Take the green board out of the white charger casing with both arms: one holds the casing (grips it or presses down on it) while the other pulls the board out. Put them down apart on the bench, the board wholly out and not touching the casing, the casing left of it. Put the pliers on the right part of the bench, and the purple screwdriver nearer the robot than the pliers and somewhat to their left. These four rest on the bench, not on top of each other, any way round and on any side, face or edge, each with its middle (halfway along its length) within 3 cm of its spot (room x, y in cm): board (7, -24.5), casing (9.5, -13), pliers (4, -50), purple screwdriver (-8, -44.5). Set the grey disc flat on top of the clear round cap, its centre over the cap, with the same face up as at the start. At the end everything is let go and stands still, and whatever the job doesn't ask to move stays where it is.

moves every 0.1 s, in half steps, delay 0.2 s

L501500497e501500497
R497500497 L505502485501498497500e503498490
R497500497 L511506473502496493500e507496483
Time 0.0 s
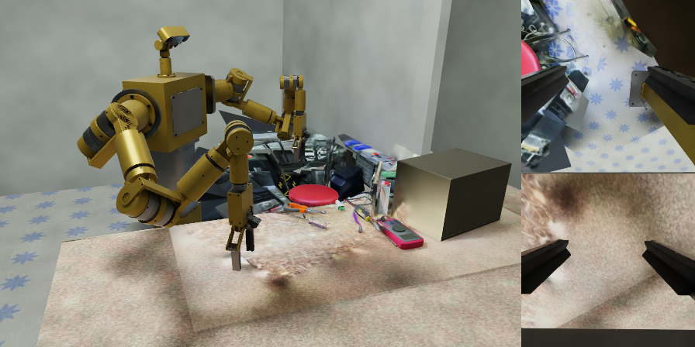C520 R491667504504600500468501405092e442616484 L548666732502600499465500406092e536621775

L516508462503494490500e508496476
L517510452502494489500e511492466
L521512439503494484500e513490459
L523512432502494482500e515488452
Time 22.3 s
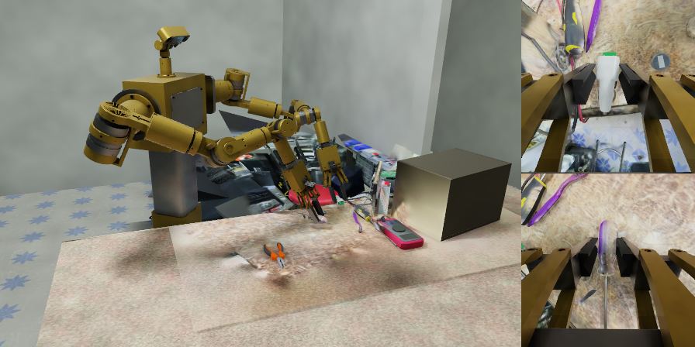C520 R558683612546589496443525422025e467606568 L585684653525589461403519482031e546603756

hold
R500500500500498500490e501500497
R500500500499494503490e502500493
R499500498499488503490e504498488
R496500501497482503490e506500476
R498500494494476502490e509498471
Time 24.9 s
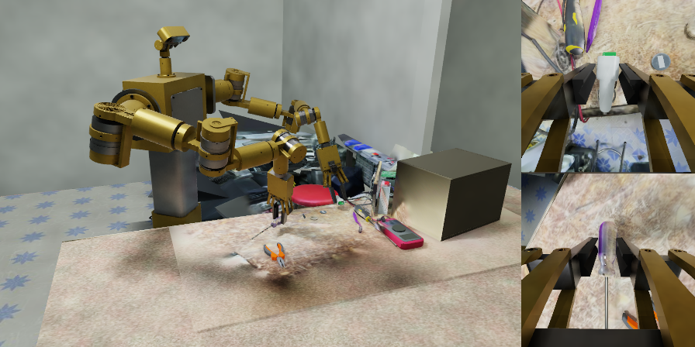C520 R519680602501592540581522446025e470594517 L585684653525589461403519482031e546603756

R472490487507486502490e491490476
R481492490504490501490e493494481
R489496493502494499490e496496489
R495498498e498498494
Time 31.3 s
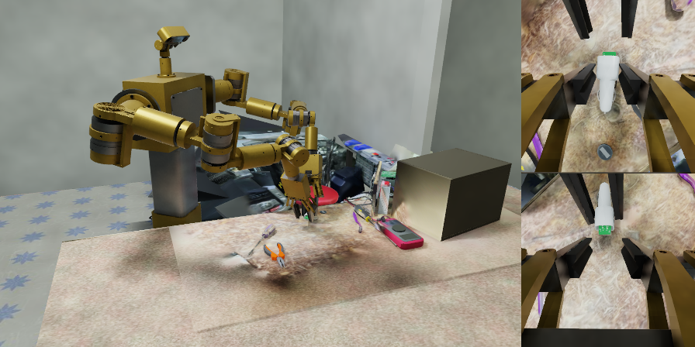C520 R544680605524588541586500449040e471593521 L549682615496589454412518543031e543599726

R500508506
R500506506
R499502504
R499502504
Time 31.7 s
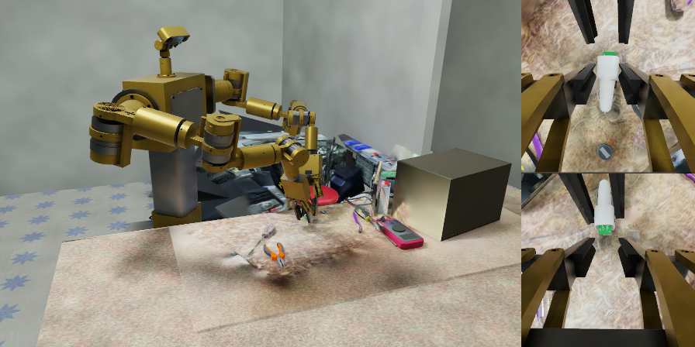C520 R544682606525588541586500448032e471593522 L549682615496589454412518543031e543599726

R501504504
R499506504
R499504504
R501504504
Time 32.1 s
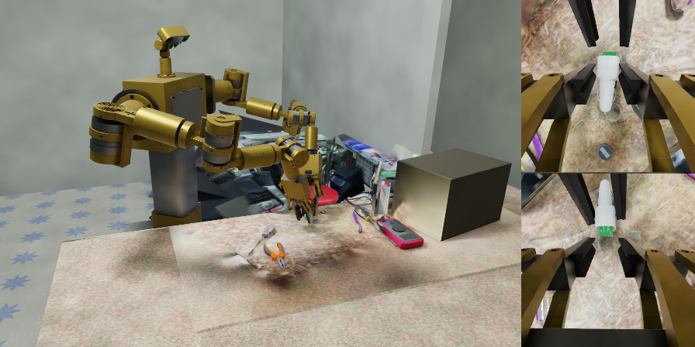C520 R544682607524588541586500448032e471593523 L549682615496589454412518543031e543599726

R501504504497502499500
R499504504
R499502504
hold
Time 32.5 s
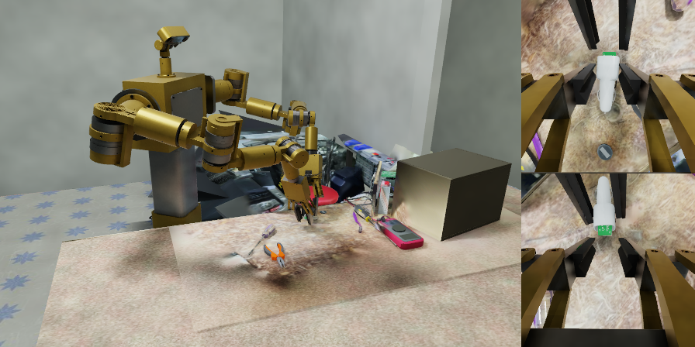C520 R545684607525588540585499447032e472594523 L549682615496589454412518543031e543599726

R501502502
R501502504
R501504504
R501504504
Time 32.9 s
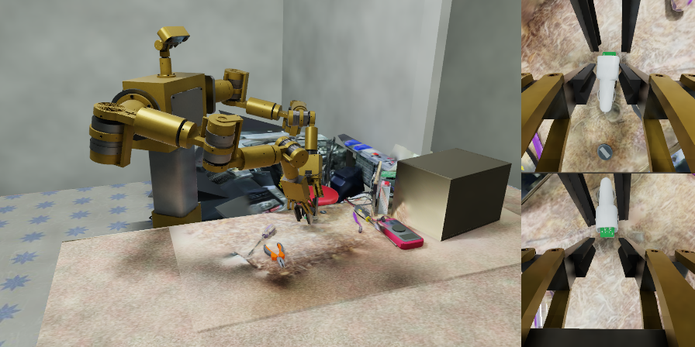C520 R544684608525588540585499448032e472594524 L549682615496589454412518543031e543599726

R502502506
hold
R501500502500500500467
R500500500500500500467
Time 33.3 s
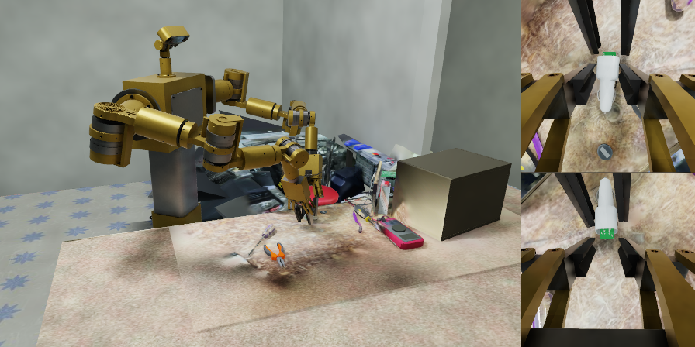C520 R545684609525588539585499447032e472594525 L549682615496589454412518543031e543599726

R498500501500500500481
R500500500500500500482
R501500497500500500482
R498500501500500500482
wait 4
R498500494
R494500489
R490500483
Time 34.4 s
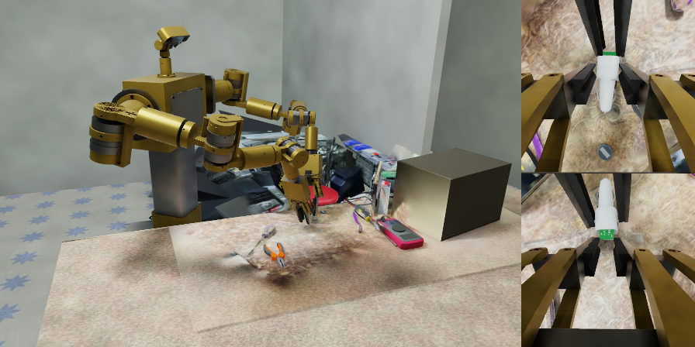C520 R545684609525588539585499447018e472594525 L549682615496589454412518543031e543599726

R488500477
R486502473
R486502473
R486502473
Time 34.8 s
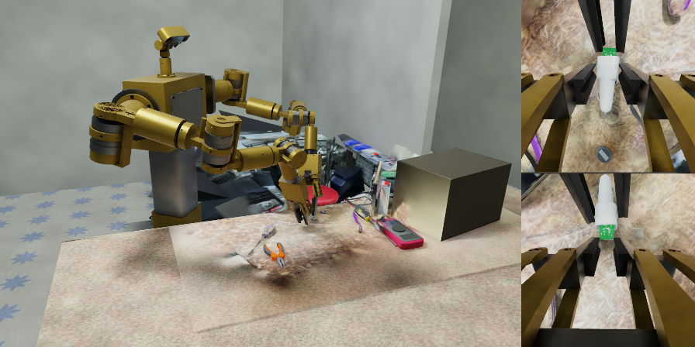C520 R543684606526588540585499448019e471594521 L548681615496589454412518543031e543599725

R488500472
R488500472
R486500473
R498502482500504500490 L512500498500494500490
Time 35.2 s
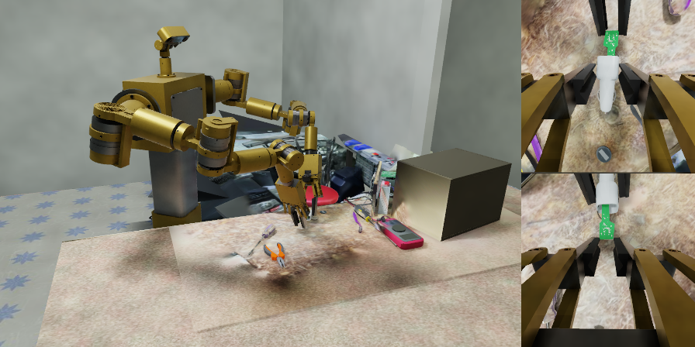C520 R540684601525588540585499448019e469594515 L548681615496589454412518543030e543599726

R511502488501508502490 L524500496500488500490
R513500493499510503490 L526502495500486500490
R514500493498512501490 L524502496500486500490
R514500497500510500490 L524500496500486500490
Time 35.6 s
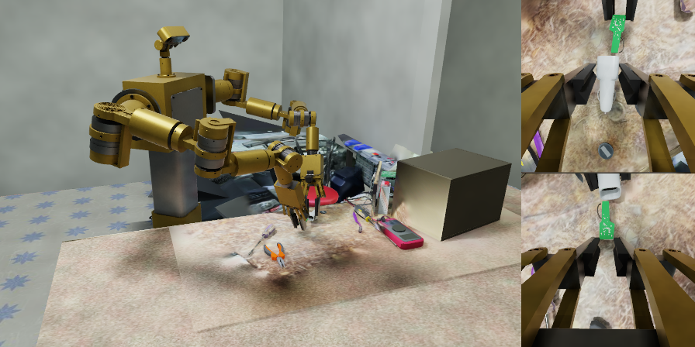C520 R540685597526588539583500445019e468594512 L552682615498589454409518537030e543599725

R513500495498508501490 L526500495500486500490
R513500495498510501490 L523502494500488500490
R514500497500510500490 L523502494500488500490
R513502495498508501490 L526500495500486500490
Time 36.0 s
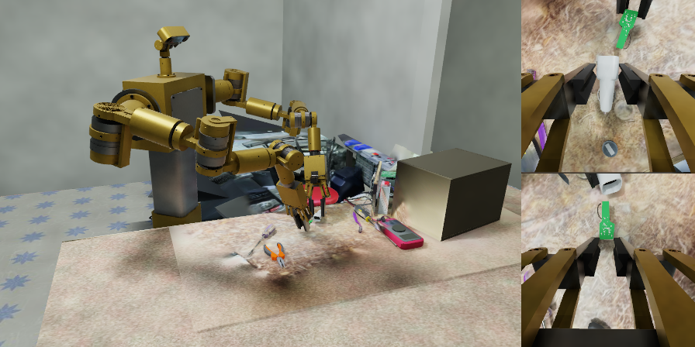C520 R543685596529589536578500438019e469593513 L558682614503589454405518527030e543598724

R513500495499510503490 L525500493500486500490
R513498495501510502490 L523500494500488500490
R513500495498510501490 L523500494500488500490
R513500495498510501490 L526500495500486500490
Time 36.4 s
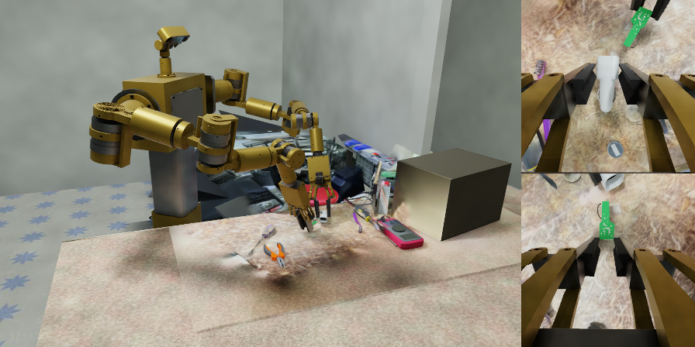C520 R545685595530589533573500432019e470592516 L563683613508589455403517517030e542598722

R514500497500508500490 L523500494500486500490
R513500495498510501490 L523500494500486500490
R513500495499512503490 L523502494500488500490
R514500497500510500490 L525502493499488498490
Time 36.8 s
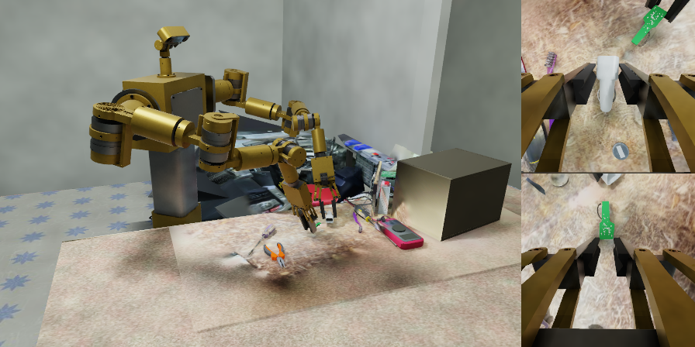C520 R548685593532590530568500427019e470591517 L569683612513589456402517507030e541598720

R513502495498512501490 L525500493499486498490
R511504496499512503490 L523500494500486500490
R513502500498512501490 L523500494500488500490
R511506496498506501490 L523500494500486500490
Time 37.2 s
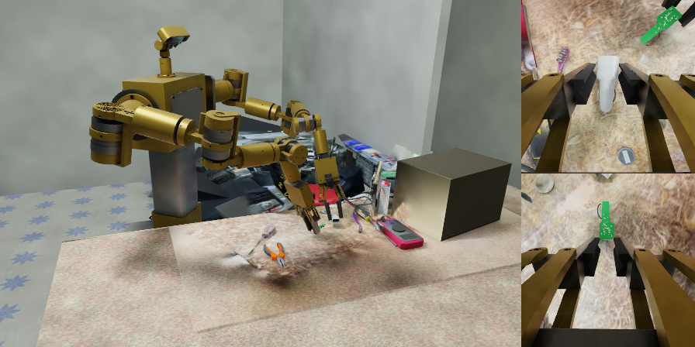C520 R551686592534590526561500421018e471591520 L575683611518589458402518496030e540597717

R508508499 L523502494500486500490
R504514499 L521504493500488500490
R501516502 L521508494500486500490
R498514501 L513516495500492500490
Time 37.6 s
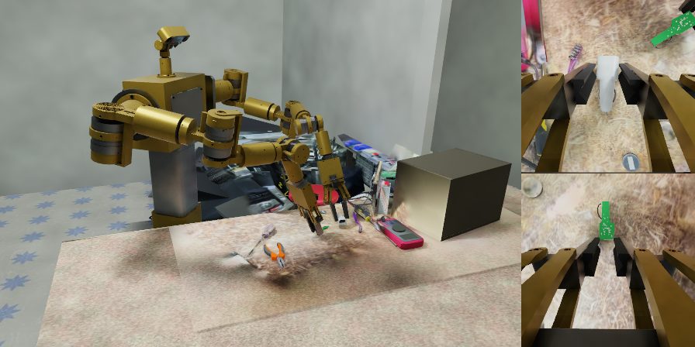C520 R554687591534591523558499418018e472591523 L580684610522589460403518486030e538597713

R498512501 L503522497
R500512500 L499524498
R500510500 L497520499
R498506501500502500515 L497510499500500500514
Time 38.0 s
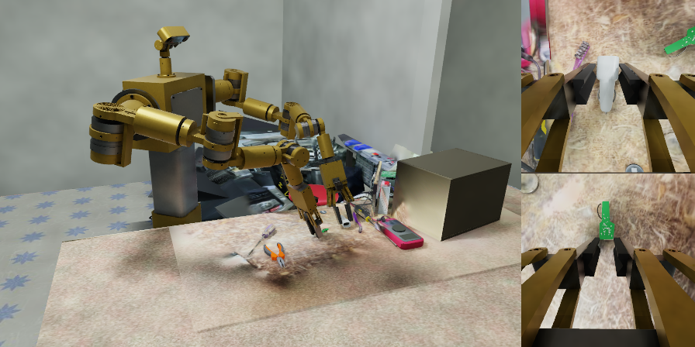C520 R554689591534591524558500418018e472592523 L583687610525589461404518481030e536598710

R498502501500500500515 L498504501500500500514
R500500500500500500513 L498502501500502500513
hold
hold
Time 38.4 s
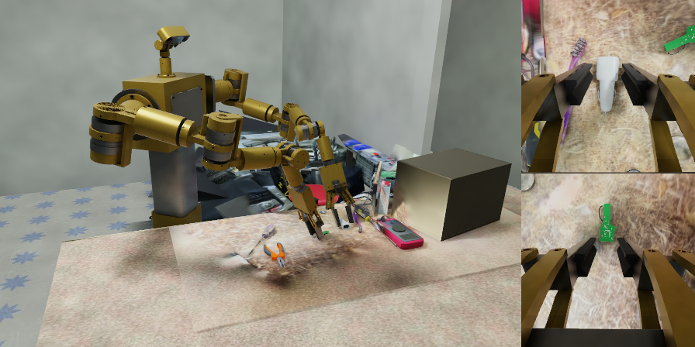C520 R554690591535591523557499418030e472593524 L583689609524589461403518481041e535599709

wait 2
R500488500 L499490498
R502478499 L500478500
R504472499500500500538 L500474500
R503472501500500500538 L502474499
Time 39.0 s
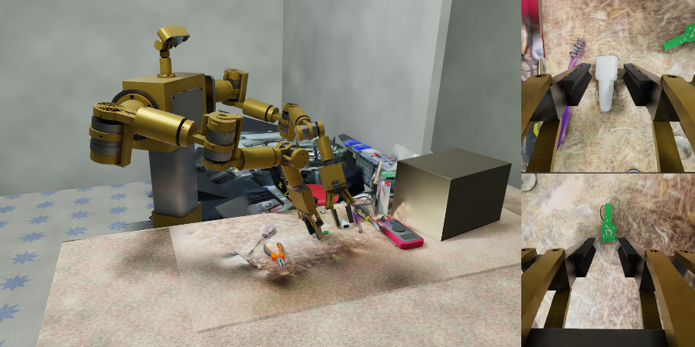C520 R554690591534591523557500418032e472592524 L583688610524589461403519482043e535599709

R503472501500500500526 L502474499
R502470499502500499507 L502474499
R502470499 L502474499
R503472497 L500476500
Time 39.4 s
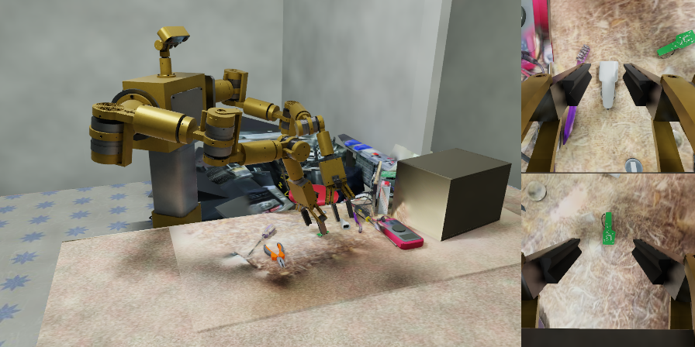C520 R554684592534591524557500418069e472589523 L583683610524589461403519482043e536596710

R502484499 L500484500
R502494499 L502494499
hold
hold
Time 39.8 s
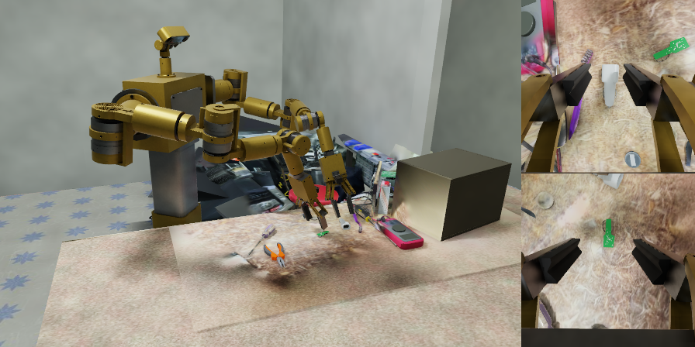C520 R554680592534591524558500418069e472587522 L583679609524589461403519482043e537594711

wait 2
L484514540510496509500e507494508
L444542628529492528500e522480531
L412546693542490540500e531470551
L430524661535492532500e524474543
L474504571515496512500e510486517
